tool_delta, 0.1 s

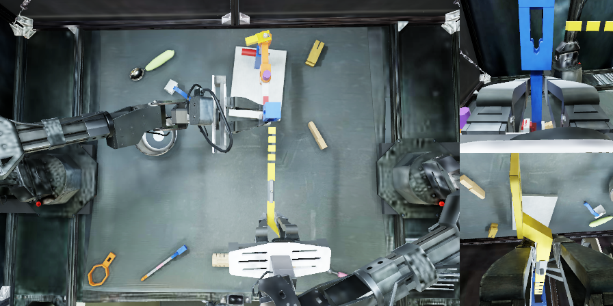R 59 570 -71, -3 89 45, -100 -2 -3, 12. L 57 618 124, 100 -1 -1, -1 8 -100, 11. Camera 855, -2 100 8, 100 2 0

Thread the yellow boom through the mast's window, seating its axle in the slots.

R495497506500500498488 L500500500500500500489
